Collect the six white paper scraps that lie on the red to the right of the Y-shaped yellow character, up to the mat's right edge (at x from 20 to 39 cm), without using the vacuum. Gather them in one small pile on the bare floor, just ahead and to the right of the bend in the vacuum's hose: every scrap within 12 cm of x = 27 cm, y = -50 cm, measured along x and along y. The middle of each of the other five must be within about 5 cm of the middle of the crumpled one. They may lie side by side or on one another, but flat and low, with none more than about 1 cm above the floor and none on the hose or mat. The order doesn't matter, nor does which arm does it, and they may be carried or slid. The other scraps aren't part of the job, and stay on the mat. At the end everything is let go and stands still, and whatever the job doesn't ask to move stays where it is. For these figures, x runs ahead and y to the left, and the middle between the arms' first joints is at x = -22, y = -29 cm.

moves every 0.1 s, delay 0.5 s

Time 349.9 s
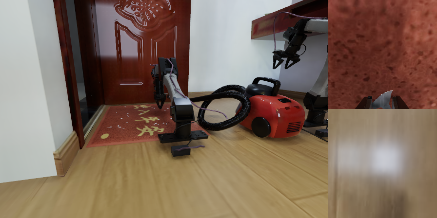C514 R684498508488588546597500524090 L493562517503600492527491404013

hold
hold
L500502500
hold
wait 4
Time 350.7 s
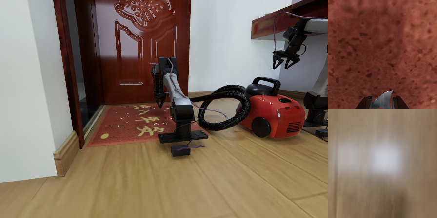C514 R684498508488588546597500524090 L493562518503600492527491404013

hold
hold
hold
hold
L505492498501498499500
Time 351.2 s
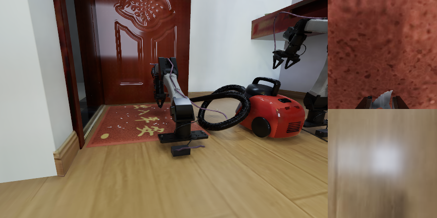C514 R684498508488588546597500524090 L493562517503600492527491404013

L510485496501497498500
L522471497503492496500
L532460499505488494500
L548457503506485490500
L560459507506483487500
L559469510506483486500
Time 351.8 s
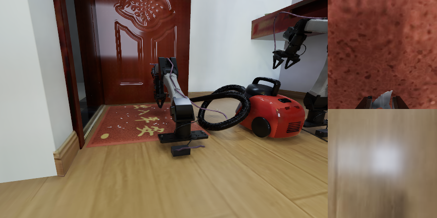C514 R684498508488588546597500524090 L493562517503600492527491404013

L553477513505484487500
L546480516506485488500
L532484515506488491500
L531484518508489491500
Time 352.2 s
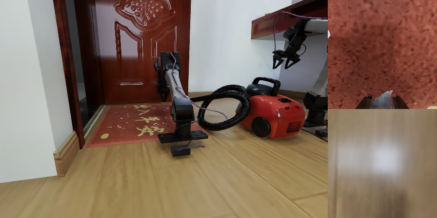C514 R684498508488588546597500524090 L502550518509600500535497406013

L534483522509489490500
L541483524510490489500
L534488519508492491500
L536491521508493491500
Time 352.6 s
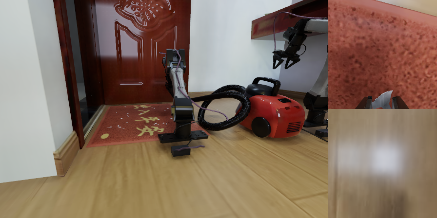C514 R684498508488588546597500524090 L520545521521598505546495411013

L537491522508492491500
L541491526509492490500
L531493521508493491500
L535496521507494491500
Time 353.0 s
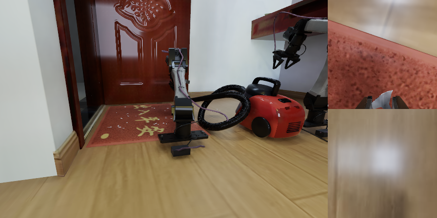C514 R684498508488588546597500524090 L528542525526596513552497414013

L536498523507494491500
L542496527509494490500
L533498524508495491500
L536503524507496491500
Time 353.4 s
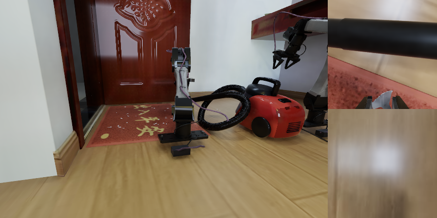C514 R684498508488588546597500524090 L539540529532593519556498417013

L537509524506496491500
L542513526506496491500
L532516523504496493500
L535523522503497493500
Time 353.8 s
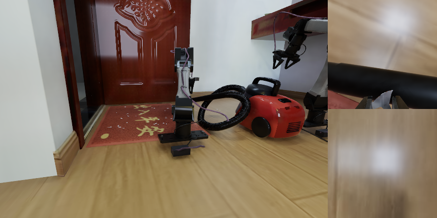C514 R684498508488588546597500524090 L551539534539588527558499419013

L537525523504498492500
L542524526506498491500
L532521523505498492500
L535524521505499492500
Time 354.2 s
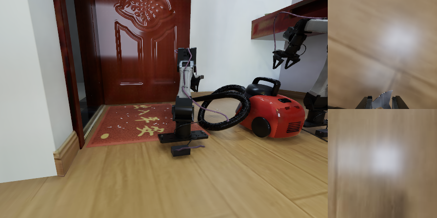C514 R684498508488588546597500524090 L560537538543584533560500420013

L537527520505499492500
L542532520505500492500
L533532516503500494500
L534535514503501494500
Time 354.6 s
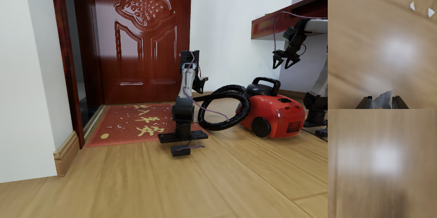C514 R684498508488588546597500524090 L572542542548580536560500420013

L534534514504501493500
L539534515505501492500
L529531513504500494500
L529536508502502496500
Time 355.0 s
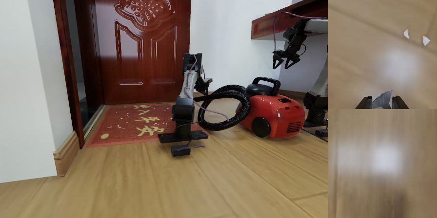C514 R684498508488588546597500524090 L582547545553575539559500419013

L527534507502502497500
L526533507502502497500
L520525508502501497500
L518520507502501497500
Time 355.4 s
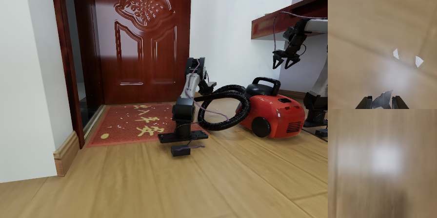C514 R684498508488588546597500524090 L591553546557572540557500418013

L515515508503501497500
L515515508503501497500
L514518506502501497500
L512517505502501498500
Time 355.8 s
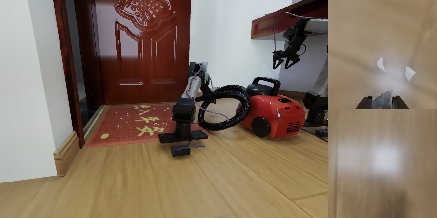C514 R684498508488588546597500524090 L597562545559572537554499416013

L511517504
L511516505502501498500
L511518505502501498500
L510518505
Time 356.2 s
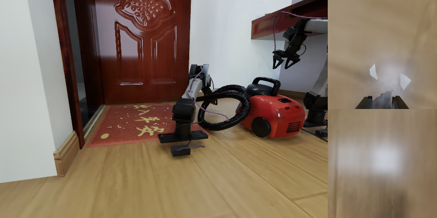C514 R684498508488588546597500524090 L599563546560571537553499416013

L509518504
L510515505
L509513505502500498500
L508513505
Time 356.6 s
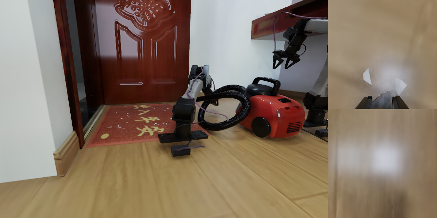C514 R684498508488588546597500524090 L601565546560571536553499415013

L507514505
L506514506
L506514506
L506513506
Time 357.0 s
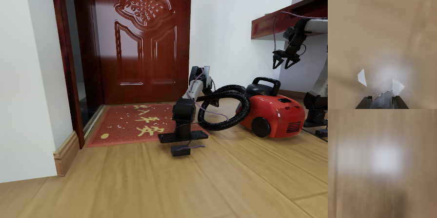C514 R684498508488588546597500524090 L602567545561571536552499415013

L505511504
L504505502
L503498503
L501494503
L500496502
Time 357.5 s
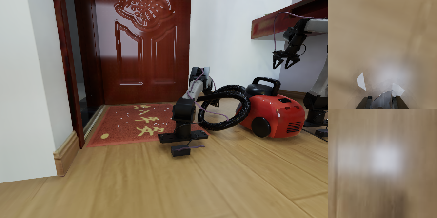C514 R684498508488588546597500524090 L603569546561571536552499414013

hold
hold
hold
hold
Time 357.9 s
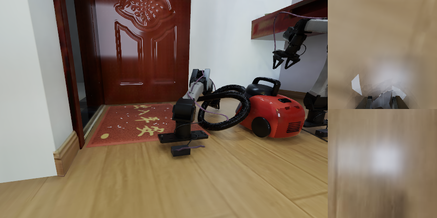C514 R684498508488588546597500524090 L604570546562570537552499415013

hold
hold
hold
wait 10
L500499500500500500508
